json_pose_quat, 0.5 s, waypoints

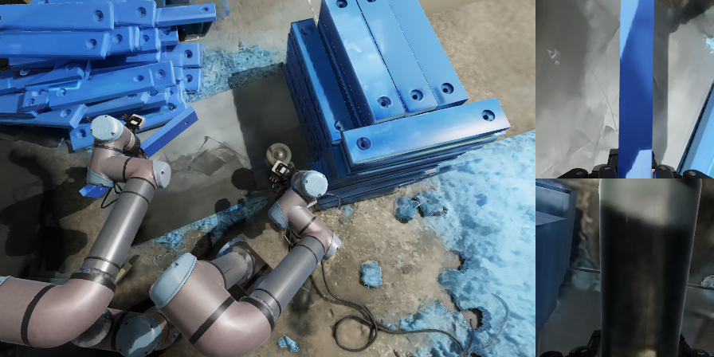R 362 -396 98, 37 7 -93, -18 98 0, 66. L 607 99 166, 19 2 -98, 90 40 18, 27. Camera 58 -217 1265, 27 -8 -96, -30 -95 0
{"right": {"position": [0.362, -0.396, 0.098], "rotation": [0.190, -0.090, 0.977, 0.020], "gripper": 0.066}, "left": {"position": [0.607, 0.099, 0.166], "rotation": [0.072, 0.545, 0.833, 0.060], "gripper": 0.027}}

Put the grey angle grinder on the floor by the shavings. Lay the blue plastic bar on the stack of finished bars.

{"right": {"position": [0.244, -0.400, 0.107], "rotation": [0.183, -0.282, 0.940, 0.055], "gripper": 0.024}, "left": {"position": [0.655, 0.143, 0.222], "rotation": [0.218, 0.587, 0.760, 0.175], "gripper": 0.000}}
